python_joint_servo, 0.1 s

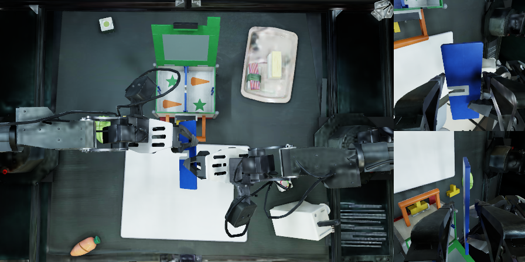R joints 4 -10 23 1 31 -87, -32 -14 229, -7 71 -71, 0 71 71, 27. L joints 3 -7 21 -2 32 -86, 13 6 226, 0 -71 -71, 0 -71 71, 49. Camera -4 -6 856, 7 -2 -100, 0 -100 2
right.servo_j([0.063, -0.176, 0.397, 0.018, 0.549, -1.526])
right.gripper.move(0.027)
left.servo_j([0.061, -0.131, 0.364, -0.030, 0.551, -1.509])
left.gripper.move(0.049)

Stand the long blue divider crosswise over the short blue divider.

right.servo_j([0.065, -0.174, 0.388, 0.018, 0.555, -1.523])
right.gripper.move(0.000)
left.servo_j([0.063, -0.134, 0.368, -0.033, 0.547, -1.503])
left.gripper.move(0.036)
